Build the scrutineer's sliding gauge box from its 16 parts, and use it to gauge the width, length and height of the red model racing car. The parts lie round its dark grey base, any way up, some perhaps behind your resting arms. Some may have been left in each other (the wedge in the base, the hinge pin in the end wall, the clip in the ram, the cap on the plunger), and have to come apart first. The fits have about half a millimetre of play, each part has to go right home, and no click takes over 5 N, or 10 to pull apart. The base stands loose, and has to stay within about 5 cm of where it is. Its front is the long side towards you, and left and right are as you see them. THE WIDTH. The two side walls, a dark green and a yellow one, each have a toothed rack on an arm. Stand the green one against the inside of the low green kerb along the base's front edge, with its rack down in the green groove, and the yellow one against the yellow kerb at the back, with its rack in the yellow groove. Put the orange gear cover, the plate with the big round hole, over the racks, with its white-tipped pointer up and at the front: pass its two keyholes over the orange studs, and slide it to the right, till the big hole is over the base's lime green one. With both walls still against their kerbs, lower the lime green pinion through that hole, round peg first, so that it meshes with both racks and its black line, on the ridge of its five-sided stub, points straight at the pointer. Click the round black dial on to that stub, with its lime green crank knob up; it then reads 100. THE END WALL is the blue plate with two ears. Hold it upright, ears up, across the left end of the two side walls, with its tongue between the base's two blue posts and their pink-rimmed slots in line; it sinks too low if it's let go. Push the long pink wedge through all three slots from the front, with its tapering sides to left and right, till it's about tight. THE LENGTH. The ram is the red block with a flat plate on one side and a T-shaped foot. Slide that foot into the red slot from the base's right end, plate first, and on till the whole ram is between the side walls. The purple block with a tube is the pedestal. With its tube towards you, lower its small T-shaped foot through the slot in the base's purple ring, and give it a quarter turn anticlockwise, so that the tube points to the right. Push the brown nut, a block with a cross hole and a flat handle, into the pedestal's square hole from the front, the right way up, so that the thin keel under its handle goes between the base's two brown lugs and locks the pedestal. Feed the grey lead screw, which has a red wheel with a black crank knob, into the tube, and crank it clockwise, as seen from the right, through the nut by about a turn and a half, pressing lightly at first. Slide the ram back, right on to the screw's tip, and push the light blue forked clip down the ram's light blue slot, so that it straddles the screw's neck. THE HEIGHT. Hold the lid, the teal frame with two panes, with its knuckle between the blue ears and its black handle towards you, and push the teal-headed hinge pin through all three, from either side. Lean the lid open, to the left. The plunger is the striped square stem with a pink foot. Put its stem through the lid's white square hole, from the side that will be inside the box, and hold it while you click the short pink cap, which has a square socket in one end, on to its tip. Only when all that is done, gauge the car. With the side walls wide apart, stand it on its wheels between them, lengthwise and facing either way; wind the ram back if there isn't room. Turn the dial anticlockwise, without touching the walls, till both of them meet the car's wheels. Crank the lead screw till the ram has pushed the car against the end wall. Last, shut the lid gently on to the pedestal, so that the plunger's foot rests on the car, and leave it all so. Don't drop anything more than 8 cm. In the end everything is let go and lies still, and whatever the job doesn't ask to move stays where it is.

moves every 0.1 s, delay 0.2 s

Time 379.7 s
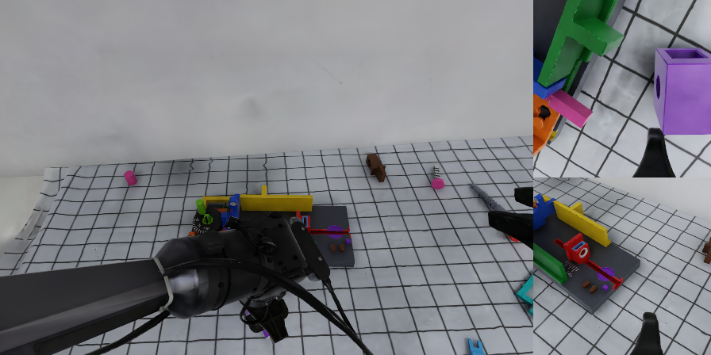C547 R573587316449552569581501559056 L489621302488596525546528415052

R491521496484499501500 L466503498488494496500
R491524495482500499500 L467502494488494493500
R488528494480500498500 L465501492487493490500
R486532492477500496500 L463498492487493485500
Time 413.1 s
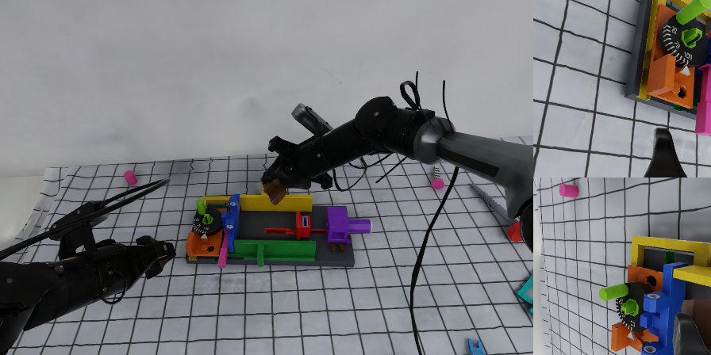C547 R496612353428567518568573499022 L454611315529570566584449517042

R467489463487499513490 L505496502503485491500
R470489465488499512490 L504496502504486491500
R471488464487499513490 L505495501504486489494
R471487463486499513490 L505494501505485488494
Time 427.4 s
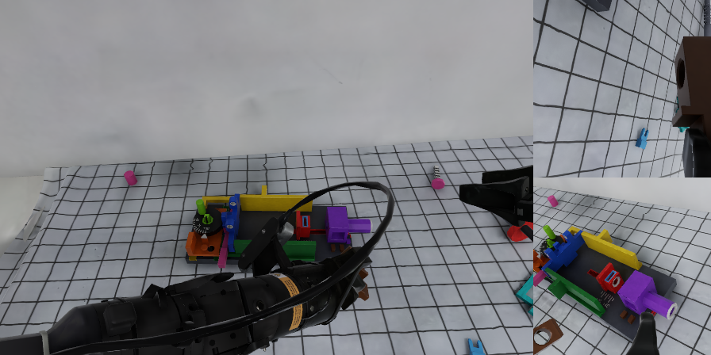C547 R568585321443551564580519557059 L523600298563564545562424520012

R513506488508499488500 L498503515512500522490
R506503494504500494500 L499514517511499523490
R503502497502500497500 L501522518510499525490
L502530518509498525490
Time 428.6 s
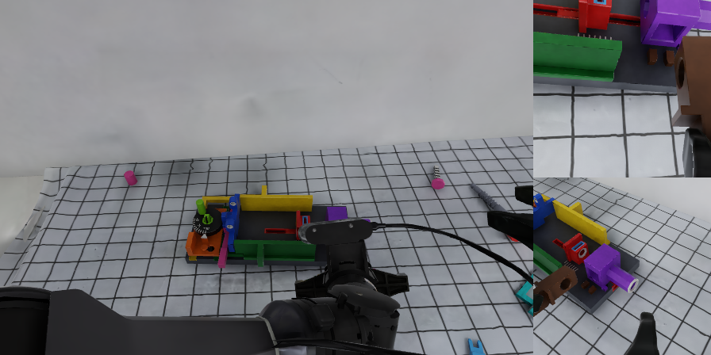C547 R573586316450552570581499558059 L527621312512574567599486498012

L499511511506497508490
L498508509504497505490
L498507509504497503490
L497507508503497502490
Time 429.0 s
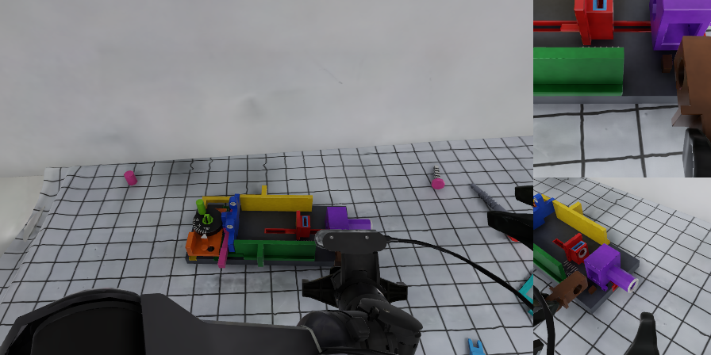C547 R573586316450552570581499558059 L528627315505571570600497496012

L497506509503496502490
L497504508503496501490
L497504508502497501490
L497504508502497501490
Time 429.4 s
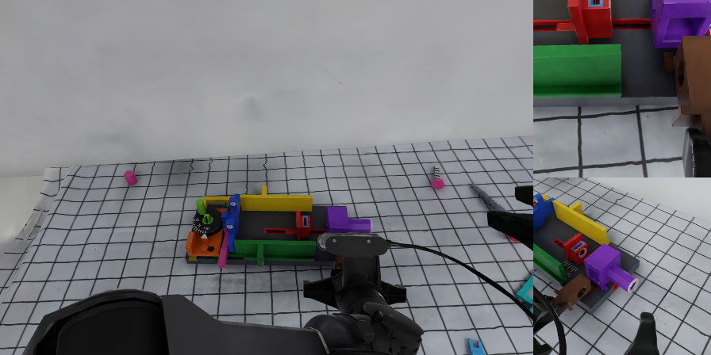C547 R573586316450552570581499558059 L528630315504570571600498495012

L497504508502497501490
L498503506502497500490
L499501505502497500490
L499499504502497500490
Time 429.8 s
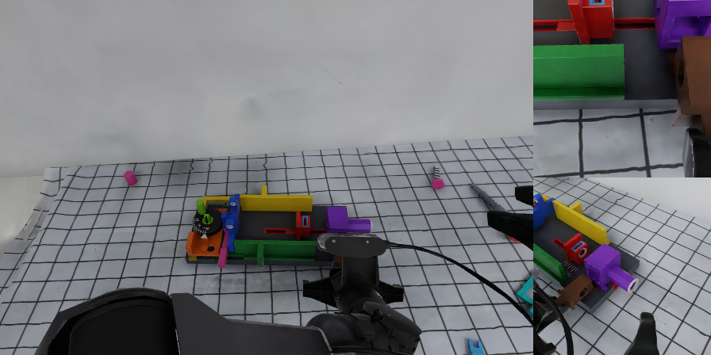C547 R573586316450552570581499558059 L528631316503570572600499496012

L498499504
L498499504
L497499505
L497499504
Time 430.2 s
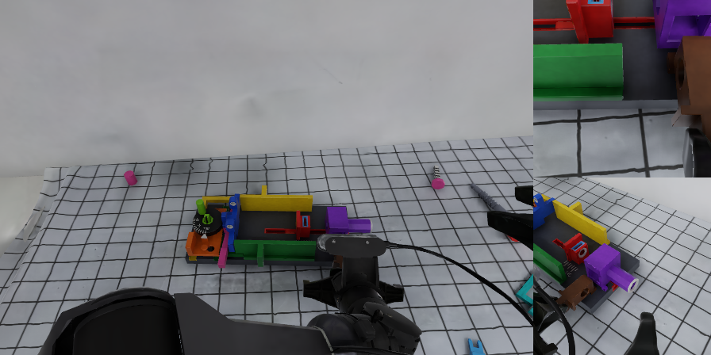C547 R573586316450552570581499558059 L528631317504570572600499496012

L497499503
L497499502
L498499501
hold
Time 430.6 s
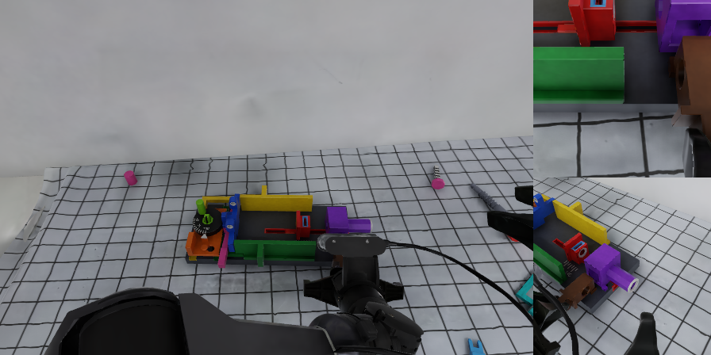C547 R573586316450552570581499558059 L528631317502569573600499498012

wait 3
L501500501500501499490
L501500502
L501500504
L502501505
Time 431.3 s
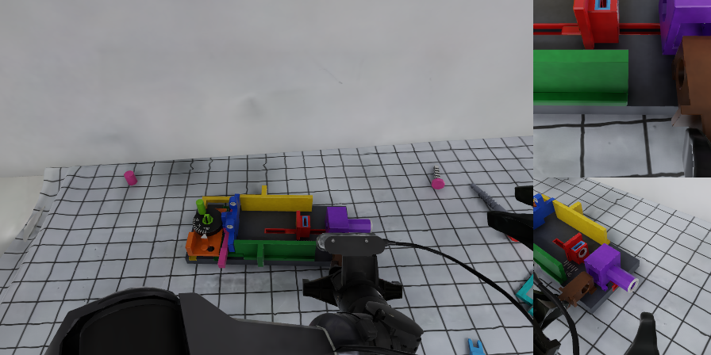C547 R573586316450552570581499558059 L527631318501568573600499499012

L503501506
L504501506
L504502506
L504502507
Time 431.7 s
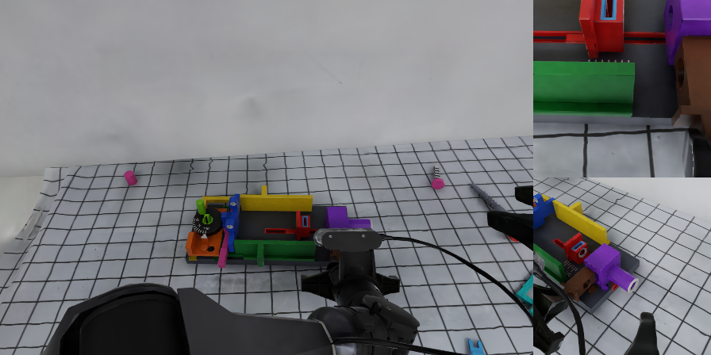C547 R573586316450552570581499558059 L527631320501568573600499500012

L503501507
L503500505
L503500502
L503500501
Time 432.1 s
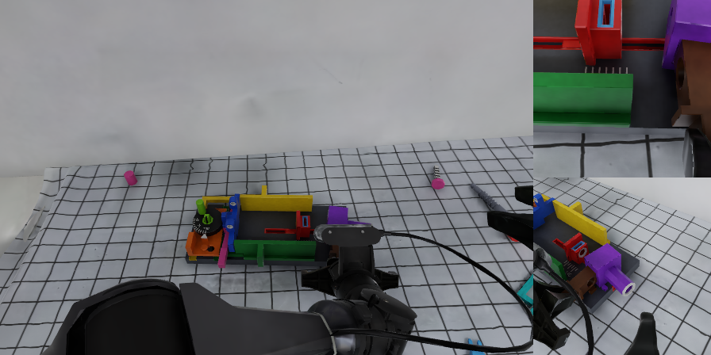C547 R573586316450552570581499558059 L527631322501568573600499499012

L503500501
L503500501
L502500501
L502500501
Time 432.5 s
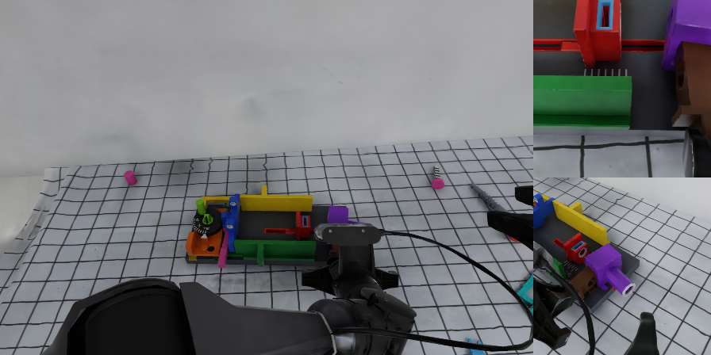C547 R573586316450552570581499558059 L527631322502568573600499499012

hold
hold
hold
hold
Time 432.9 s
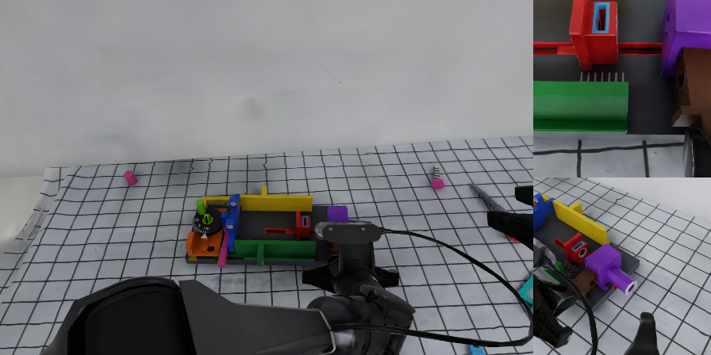C547 R573586316450552570581499558059 L528631322502568573600498498012

L500500501
L500500503
L501500506
L501500508
L501500506
L500500506
L500500507
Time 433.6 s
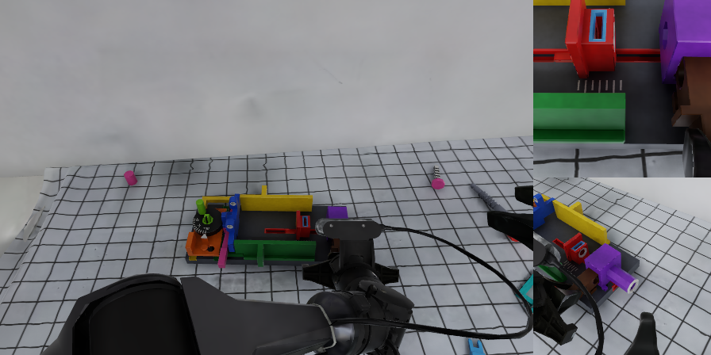C547 R573586316450552570581499558059 L528631325503568573600499498012

L500500506
L501500506
L501500506
L501499505
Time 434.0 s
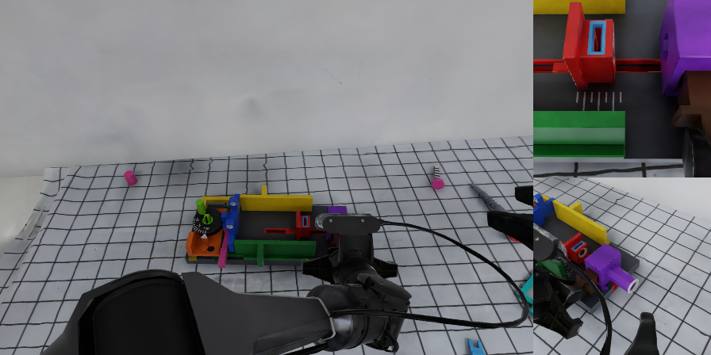C547 R573586316450552570581499558059 L528631327503568573600499498012

L500500504
L500500502
hold
hold
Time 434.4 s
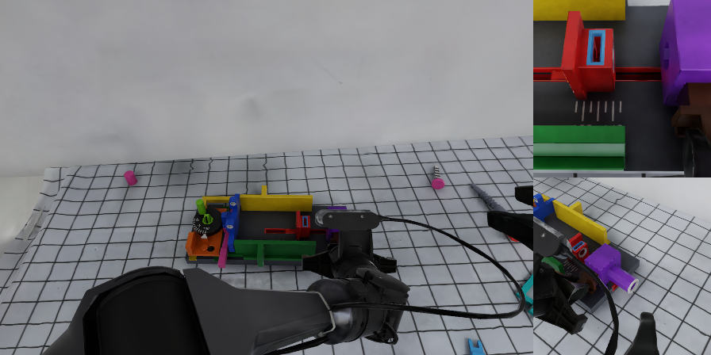C547 R573586316450552570581499558059 L528631328503568573600499498012

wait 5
L500500501
L500500503
L500500506
L500499508
L499500507
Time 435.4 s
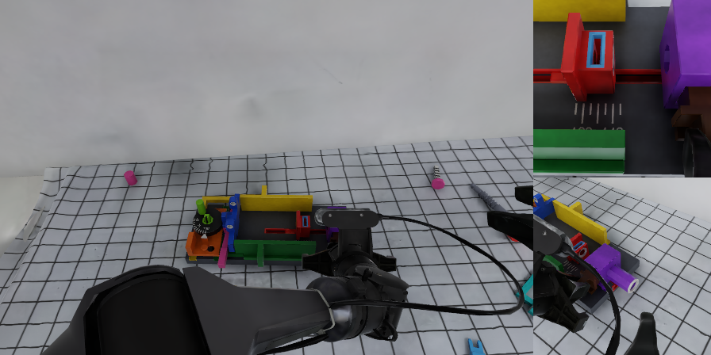C547 R573586316450552570581499558059 L528631329503569573600498498012

L500500506
L499500505500499501490
L499500503
L499500502
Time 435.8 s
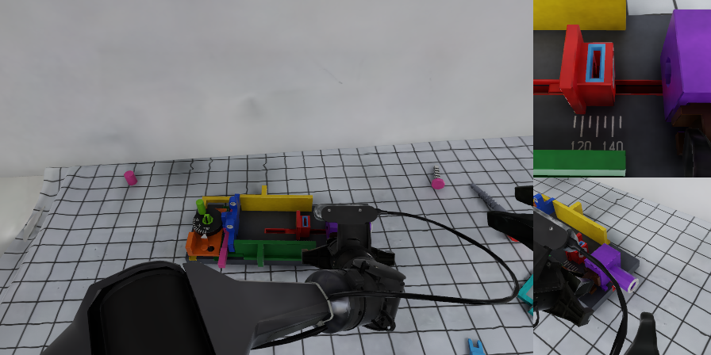C547 R573586316450552570581499558059 L528631331503569573600498498012

L499500502
L499500502
L499500502
hold
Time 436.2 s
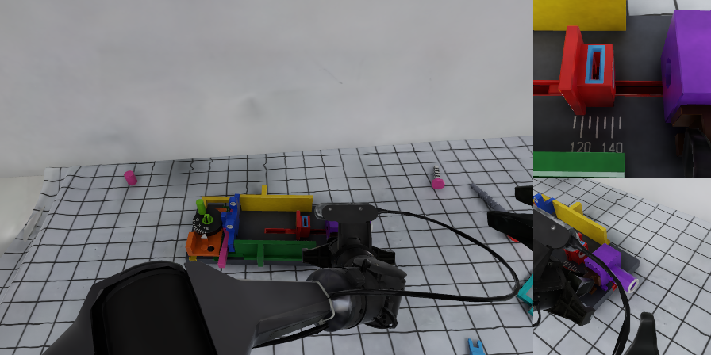C547 R573586316450552570581499558059 L528631331502569572600499499012

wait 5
R503503503498501500500 L500500501500500500514
R507506505495502500500 L500500501500500500508
R517514511490504498493 L500498498500500500505
R526519517485506496493 L501496492
R531524520483508495490 L500491486
